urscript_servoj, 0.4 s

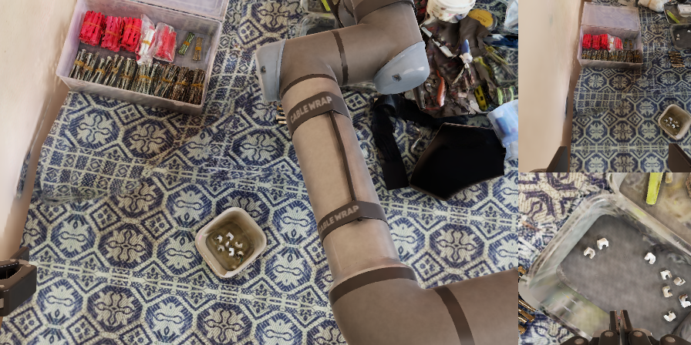R joints -68 -146 -53 -72 90 -19, 813 -74 45, 0 0 -100, 64 -76 0, 6. L joints -44 -53 -111 -86 70 41, 373 304 449, 48 0 -88, 0 -100 1, 87. Camera 336 11 1161, 22 3 -98, 15 -99 0
servoj([-1.1916, -2.5435, -0.9238, -1.2506, 1.5725, -0.3322]) # right
rq_move(237) # right
servoj([-0.7758, -0.9180, -1.9363, -1.4931, 1.2212, 0.7106]) # left
rq_move(1) # left

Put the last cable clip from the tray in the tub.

servoj([-1.1914, -2.5342, -0.9322, -1.2492, 1.5725, -0.3320]) # right
rq_move(254) # right
